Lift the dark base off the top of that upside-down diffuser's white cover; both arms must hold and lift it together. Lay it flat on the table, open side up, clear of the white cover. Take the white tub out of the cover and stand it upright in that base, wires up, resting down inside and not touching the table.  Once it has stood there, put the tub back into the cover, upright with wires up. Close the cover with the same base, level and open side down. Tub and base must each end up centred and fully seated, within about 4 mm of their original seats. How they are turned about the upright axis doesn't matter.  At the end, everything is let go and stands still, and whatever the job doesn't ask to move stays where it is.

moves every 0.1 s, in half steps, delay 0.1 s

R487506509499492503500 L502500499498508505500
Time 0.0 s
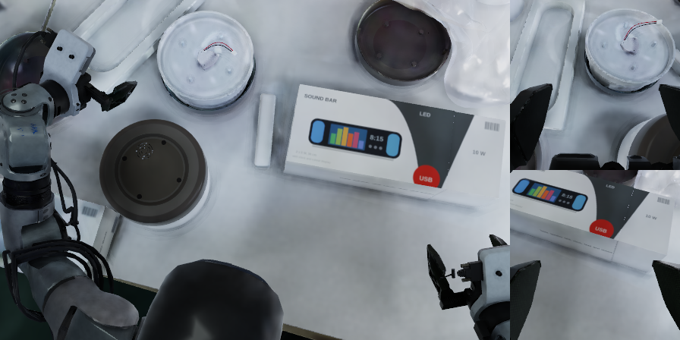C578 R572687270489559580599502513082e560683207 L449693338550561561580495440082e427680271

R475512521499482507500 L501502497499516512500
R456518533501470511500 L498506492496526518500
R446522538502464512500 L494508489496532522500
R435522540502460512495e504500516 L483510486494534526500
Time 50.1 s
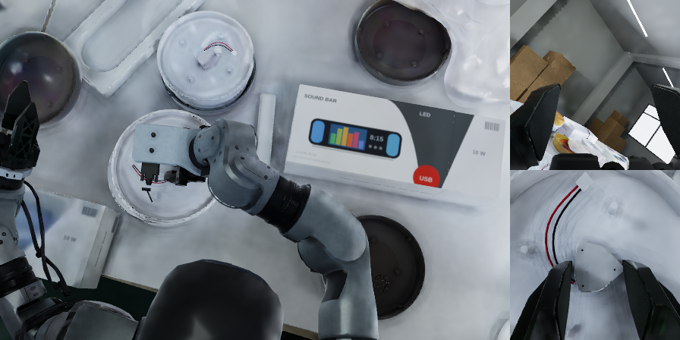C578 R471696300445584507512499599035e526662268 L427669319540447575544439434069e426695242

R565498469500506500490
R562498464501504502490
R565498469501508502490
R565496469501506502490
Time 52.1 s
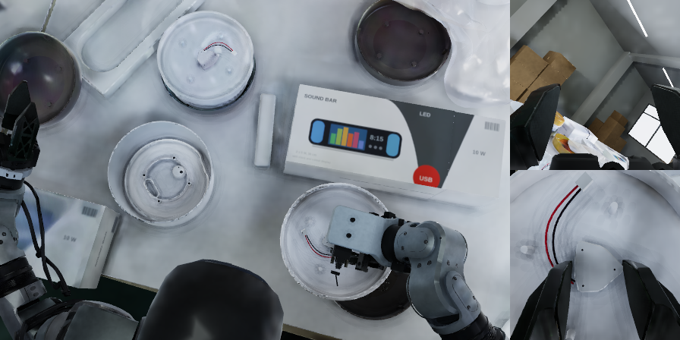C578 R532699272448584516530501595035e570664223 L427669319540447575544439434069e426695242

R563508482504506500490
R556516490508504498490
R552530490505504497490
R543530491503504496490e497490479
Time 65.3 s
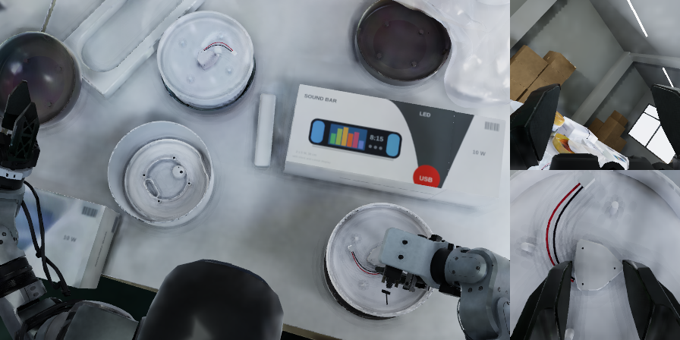C578 R548707267448584518534501594036e570661213 L427669319540447575544439434069e426695242

R443462522
R442472520500496500490
R435474524
R441474525
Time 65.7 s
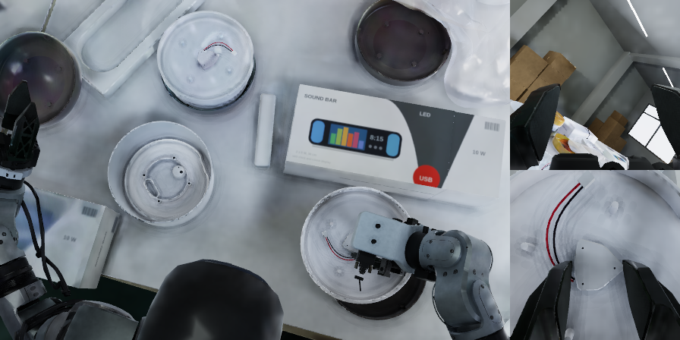C578 R537700272448583519532499595036e571661219 L427669319540447575544439434069e426695242

R442492518498498501490
R437500523498496501490
R438496524
R439500526
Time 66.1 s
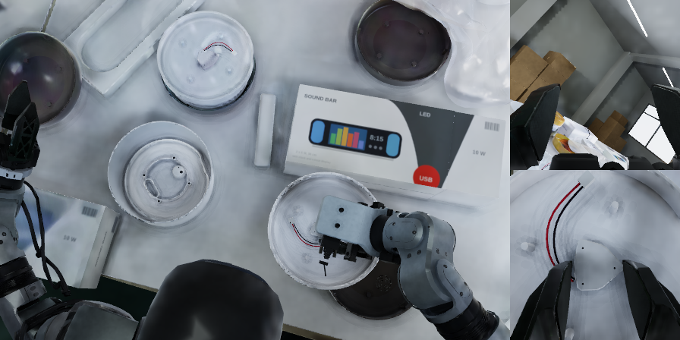C578 R525698277446582517530500596036e569664231 L427669319540447575544439434069e426695242

R436502528501498497490
R437498530
R438500529501498497490
R438498533502498499490
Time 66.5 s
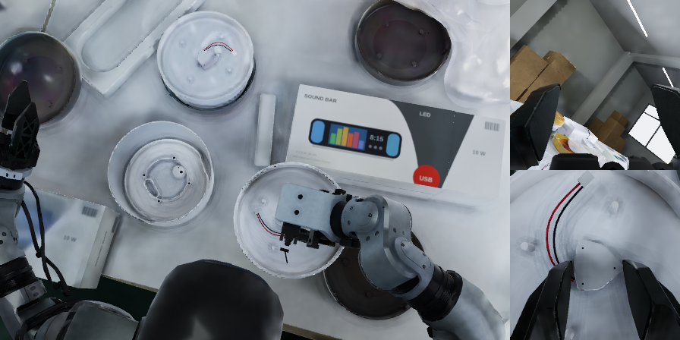C578 R513698281446583514527501596036e564667243 L427669319540447575544439434069e426695242

R438498533
R440498537
R435496540505498497490
R440492540505498497490
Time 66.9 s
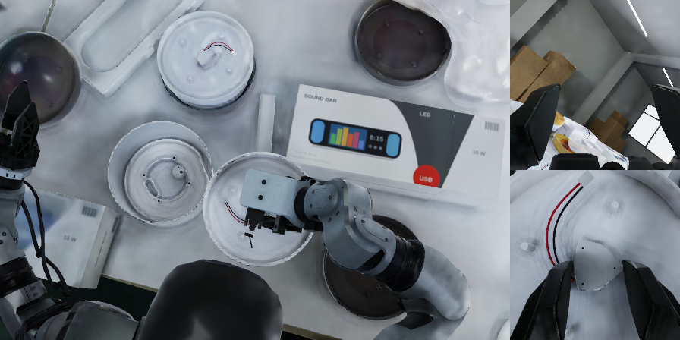C578 R501699285445583512525502597036e555669254 L427669319540447575544439434069e426695242

R438494541506498499490
R434494542
R434490538507496501490
R436490542506498499490
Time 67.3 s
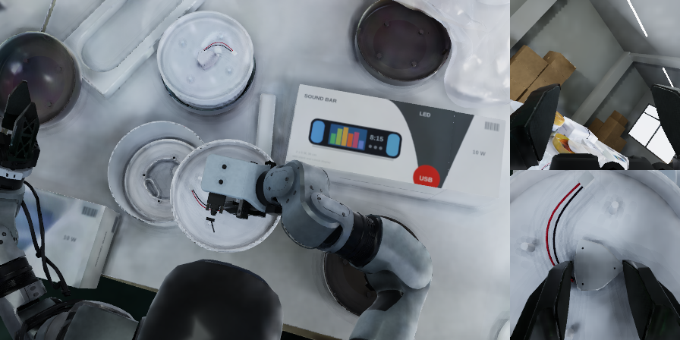C578 R489700290446583511523503597036e545669262 L427669319540447575544439434069e426695242

R433490543507498501490
R433490541505496502490
R441490541507498501490
R441488539507498501490
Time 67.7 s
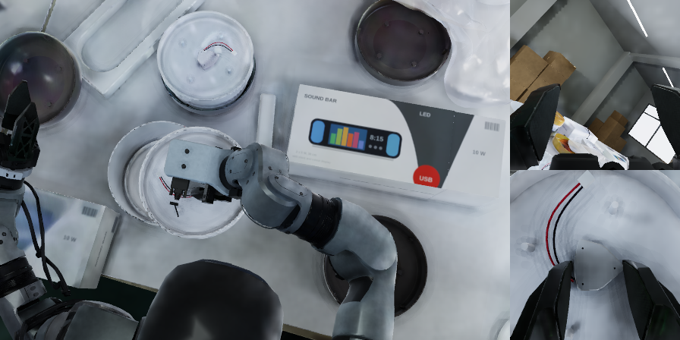C578 R478701296446584510522502598036e534667266 L427669319540447575544439434069e426695242

R445488532505496502490
R454488529505496502490
R470488521505496502490
R476486518506498503490
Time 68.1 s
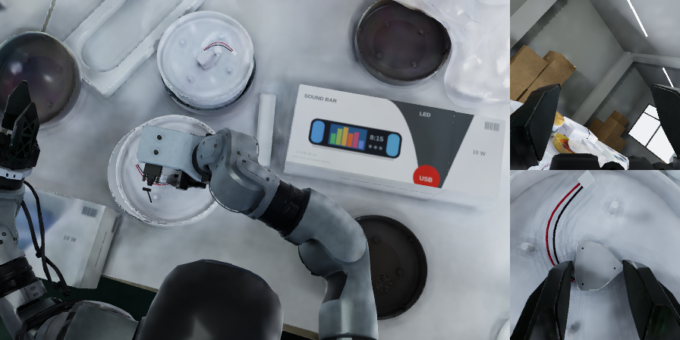C578 R470701300446584510521502598036e525664268 L427669319540447575544439434069e426695242

R475486516508496502490
R472484515508496502490
R474482514508496502490
R480484513505496502490
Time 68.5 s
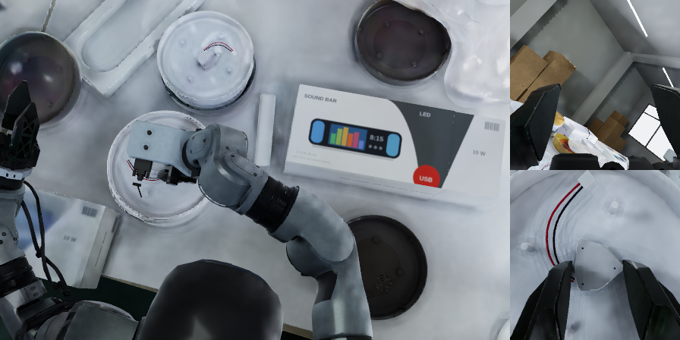C578 R466701302446584510521502598036e521663268 L427669319540447575544439434069e426695242

R479484511505496502490
R480484513505496502490
R479486511505496502490
R484486509507496501490
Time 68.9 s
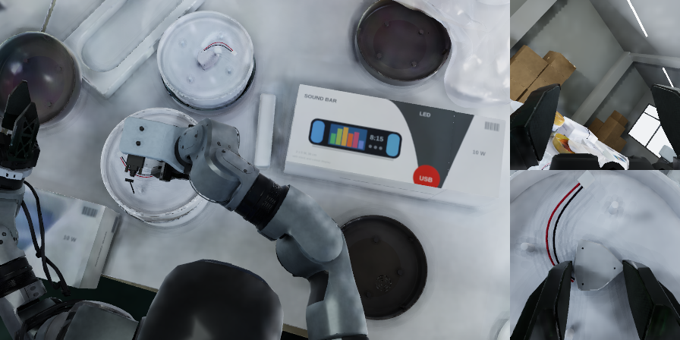C578 R464701303446584509521502598036e518662268 L427669319540447575544439434069e426695242

R489486506507496501490
R491484505508496502490
R491484505506496503490
R490484503505496502490
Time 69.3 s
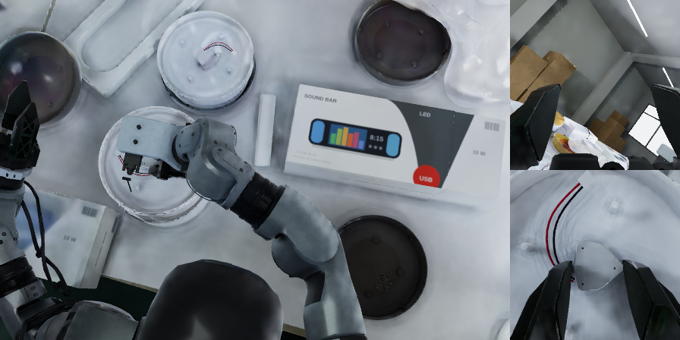C578 R463701303446584510521502598036e517662268 L427669319540447575544439434069e426695242

R491484505505496502490
R493488504
R495492503
R498494501
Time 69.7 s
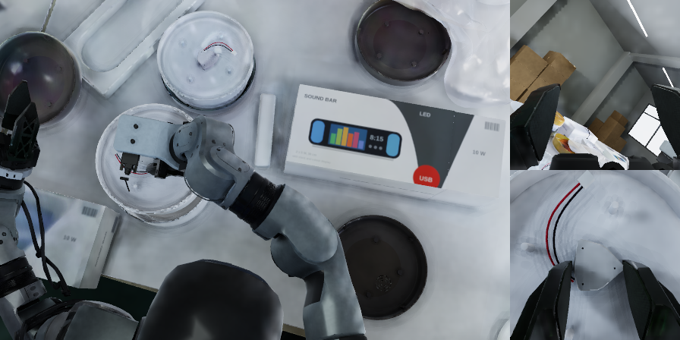C578 R463700304446583511519500598036e516661268 L427669319540447575544439434069e426695242

R498496501
hold
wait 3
R496520497
R495538496
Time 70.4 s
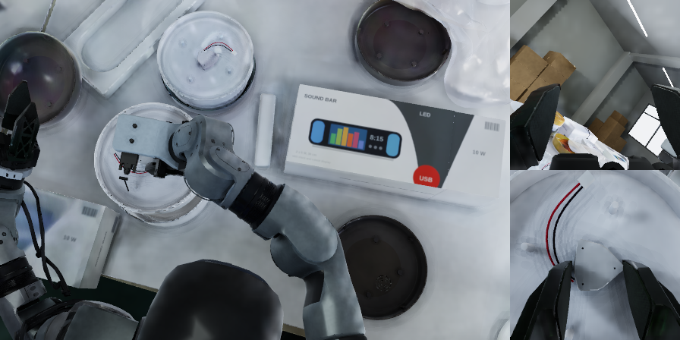C578 R462700304445583511519500598036e516661268 L427669319540447575544439434069e426695242

R495556496
R503558501
R503552501
R501532502
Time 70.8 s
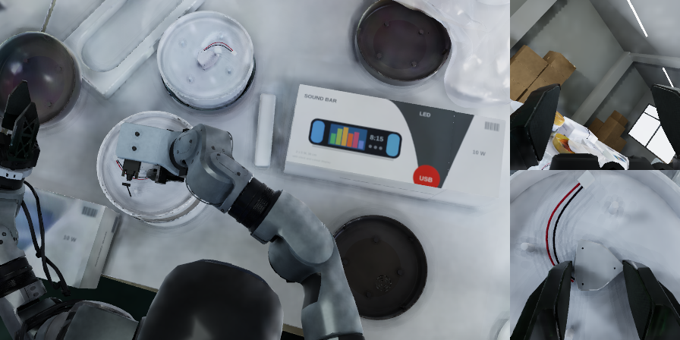C578 R461708303445583510519500598036e516665267 L427669319540447575544439434069e426695242

R500528500
R502526499
R502530499
R502526499
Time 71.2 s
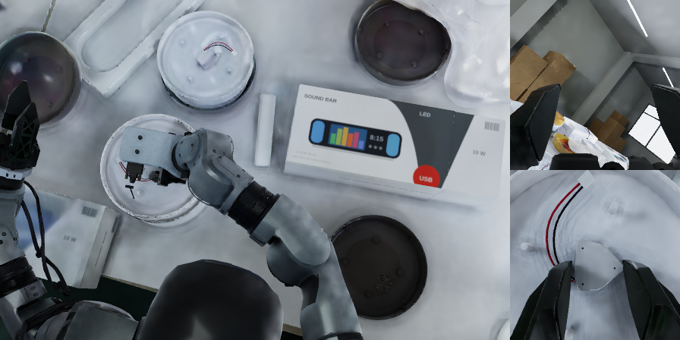C578 R461712304445583511519500598036e515668266 L427669319540447575544439434069e426695242

R501522497
R501522497
R501522497
R501522497
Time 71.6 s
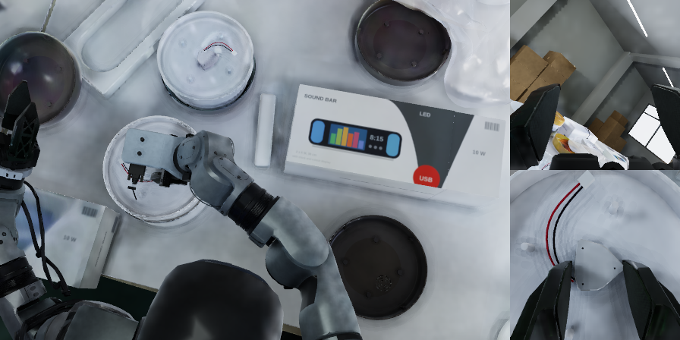C578 R461715304445583511519500598036e515669265 L427669319540447575544439434069e426695242

R501516497
R500510496
R500508496
R500506496
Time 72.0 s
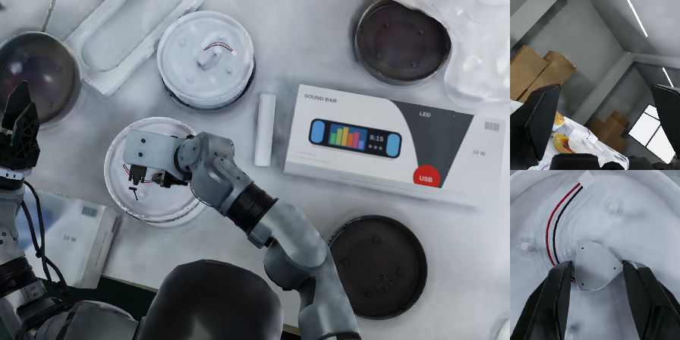C578 R462717304445583511519500598036e514670265 L427669319540447575544439434069e426695242

R500506496
R500506496
R500506496
R499502498
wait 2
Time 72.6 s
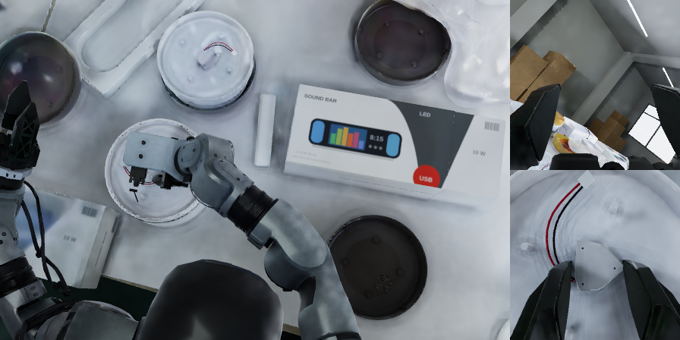C578 R462717303445583511519500598036e514670265 L427669319540447575544439434069e426695242

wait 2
R499502503498500501490
R497504504
R497508504
R498508501
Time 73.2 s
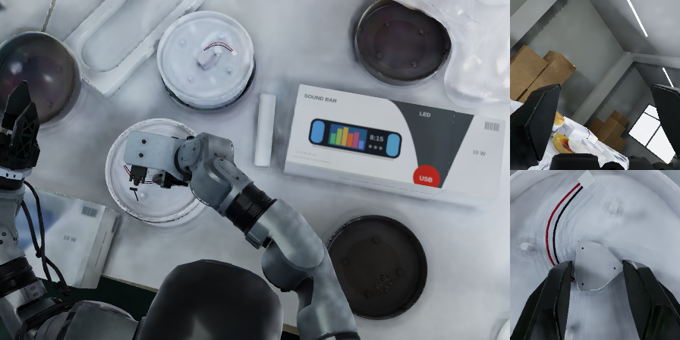C578 R461718304445583510519500598036e513670265 L427669319540447575544439434069e426695242

R502510504
R501512502
R503516501
R504520500
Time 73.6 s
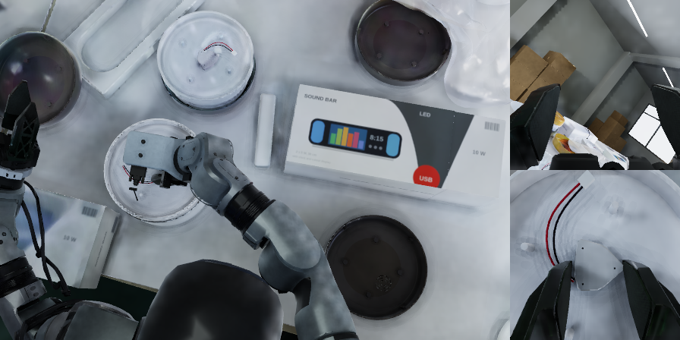C578 R461719304444582510518500598036e512670264 L427669319540447575544439434069e426695242

R504520498
R499516498
R493510495
R493510495
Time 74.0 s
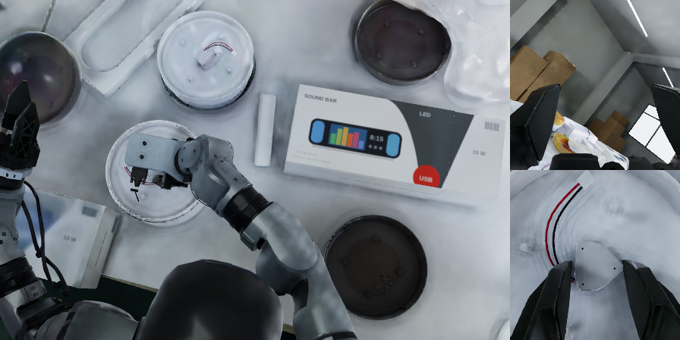C578 R461721304445583510519500598035e511671264 L427669319540447575544439434069e426695242

R494510494
R496510493
R497508495
R500506496
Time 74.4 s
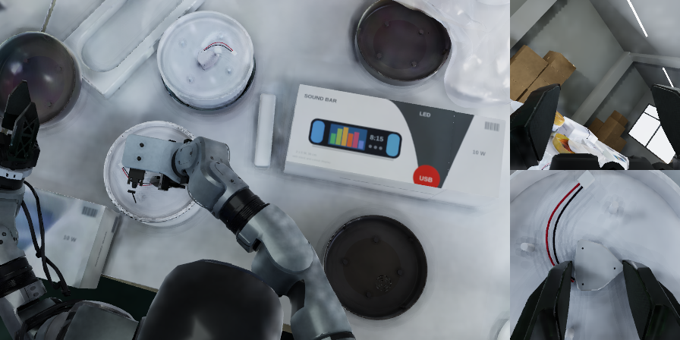C578 R460722304445583511519499598035e510671263 L427669319540447575544439434069e426695242

R499506494
R500506496
R500506496
R503506496
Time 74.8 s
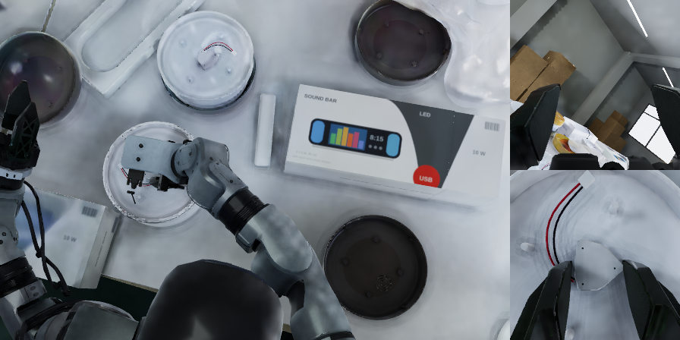C578 R459722304445583511519499598035e510671263 L427669319540447575544439434069e426695242

R503504496
R501504497
R502504499
R502504499
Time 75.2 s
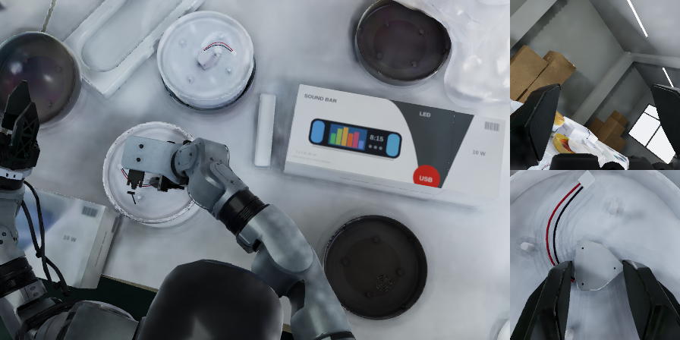C578 R459722304445582511519500598035e510671263 L427669319540447575544439434069e426695242

R502504499
hold
R502502499
R504502498
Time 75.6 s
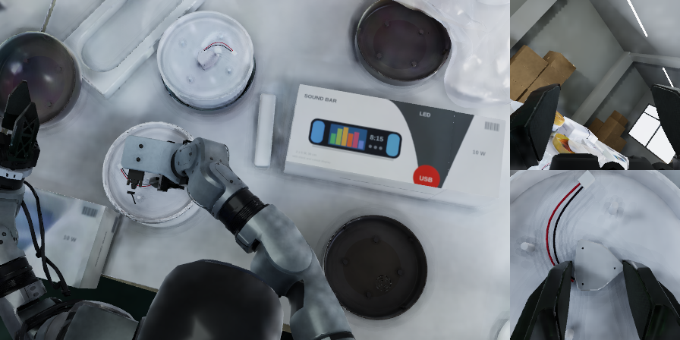C578 R459722304445582511519500598035e510671263 L427669319540447575544439434069e426695242

R504502498
hold
hold
hold
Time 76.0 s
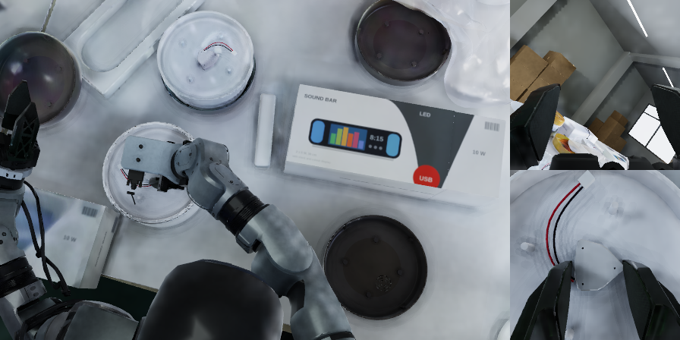C578 R459722303445583511519500598035e510671263 L427669319540447575544439434069e426695242

R504502498
R503500496
R502502495
R503502496
hold
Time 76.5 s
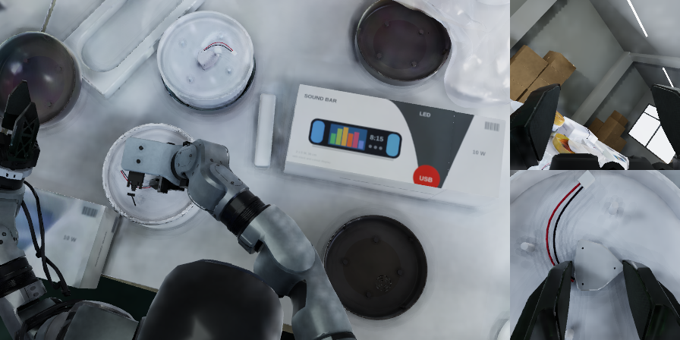C578 R459722303444582511519500598035e511672263 L427669319540447575544439434069e426695242

hold
hold
hold
R500502500500500500514
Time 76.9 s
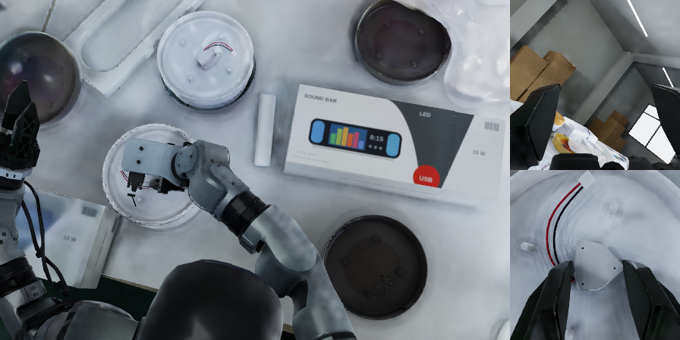C578 R459722303444582511518500598035e511672263 L427669319540447575544439434069e426695242

hold
R500500500499500498509
hold
R502496499499500498509
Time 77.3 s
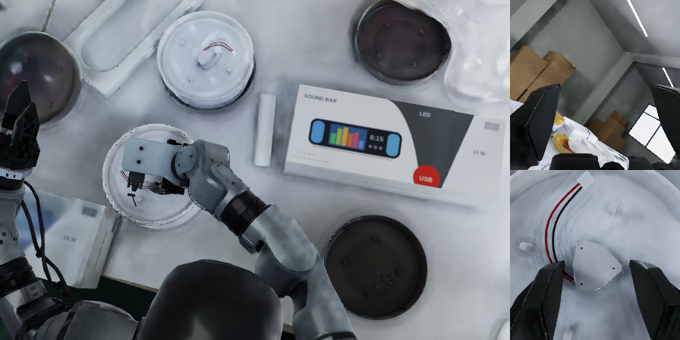C578 R459722303444582511518499598047e511672263 L427669319540447575544439434069e426695242

R502492499500500500509
R499474498500500500506
R498458501
R507434505500500504500
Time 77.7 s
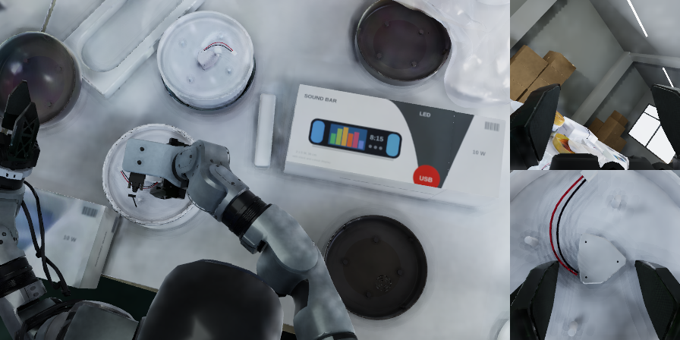C578 R461722302447584510519501598055e513671264 L427669319540447575544439434069e426695242

R511416503499500507500
R537430501493504508500
R553450496488506511500
R549466498490506510500
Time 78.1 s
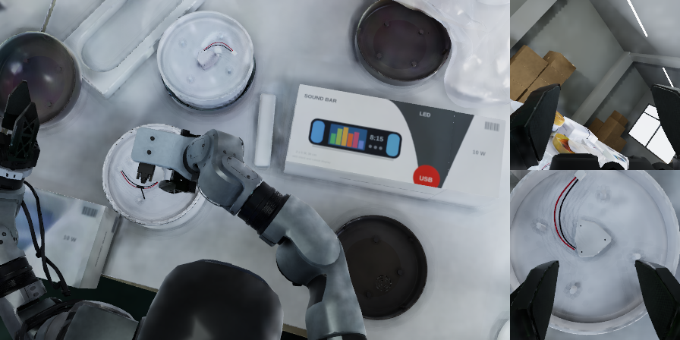C578 R468713302447584508523505597055e520669266 L427669319540447575544439434069e426695242

R549478494490506510494
R554484491491508509494
R561488494491510509500
R551490488492508511500
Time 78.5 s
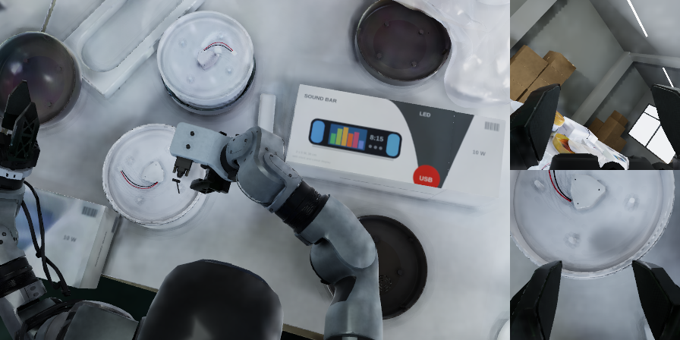C578 R480713300445584504529515594050e531671265 L427669319540447575544439434069e426695242

R553494489492512511500
R556498495494514510500
R555496493498514508494
R556496490498514508494
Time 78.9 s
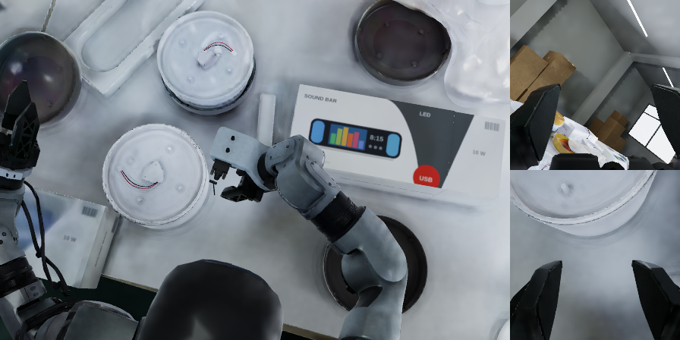C578 R492716297444583501537524590049e541674261 L427669319540447575544439434069e426695242

R558496494498516505500
R557494496500516504500
R561494494500518504500
R561494494502518504500
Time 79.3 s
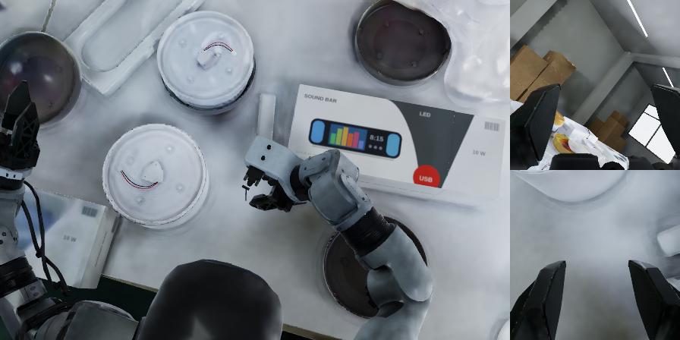C578 R504720293444583502547529583045e549676255 L427669319540447575544439434069e426695242

R562492496504518503493
R564492497504520500493
R560490497506518499500
R564492497507520496500
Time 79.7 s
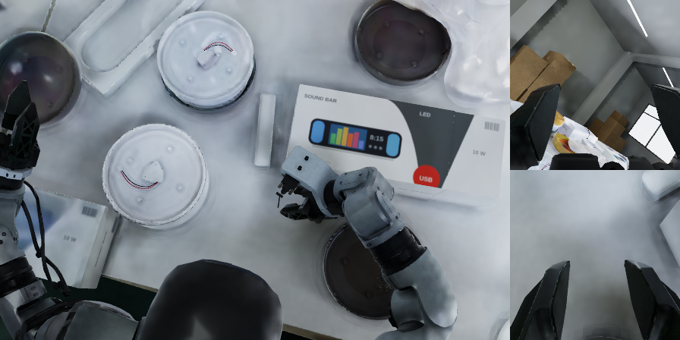C578 R517722289446584506557532576039e556677248 L427669319540447575544439434069e426695242

R569492497509522495500e527504458
R568492500509522495500e524502460
R570490503511520492494
R576488502512522489494
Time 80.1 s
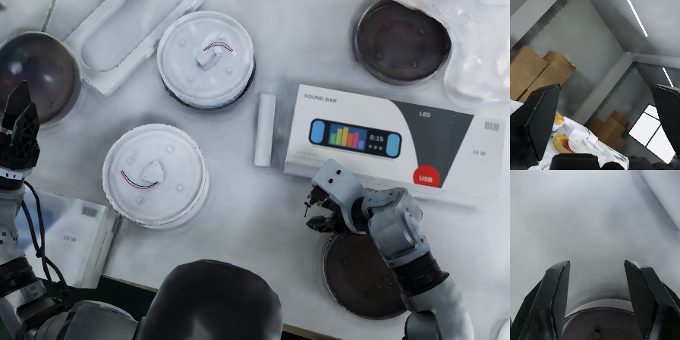C578 R528724284449586510567532567038e561678240 L427669319540447575544439434069e426695242

R572490499510520490500
R573488501511520487500
R577488499513520486500
R572490498513520486500
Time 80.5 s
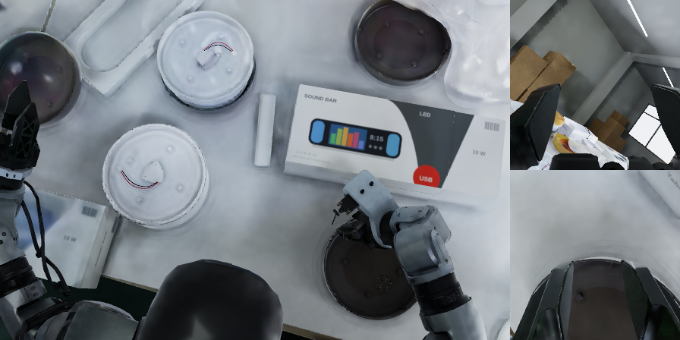C578 R541726280457589516577527558033e565677233 L427669319540447575544439434069e426695242

R572488498512520484500
R576490497511522483500
R576490497511520483500
R575492496513520482500
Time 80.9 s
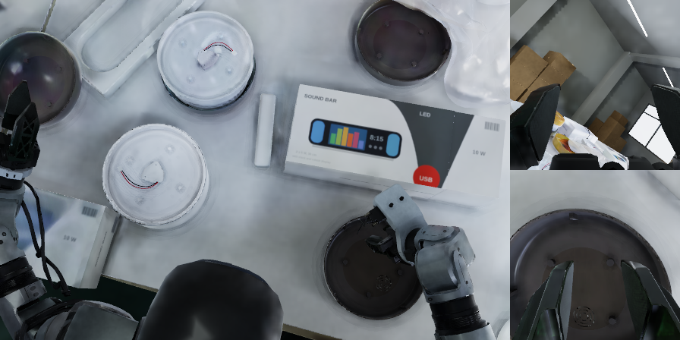C578 R553728275468593520586519548033e567675226 L427669319540447575544439434069e426695242

R572490498513518482500
R565490499511516483500
R556486506512514484500
R541486509511510487500
